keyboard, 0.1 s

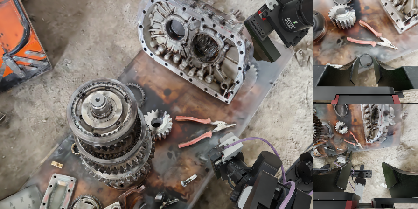R 250 630 414, -34 88 34, 70 0 71, 87. L 178 984 253, -47 44 77, 84 -6 54, 40. Camera 1049, 0 92 39, 100 0 0

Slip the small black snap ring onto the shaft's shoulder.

L> a5 r23 s2 x7
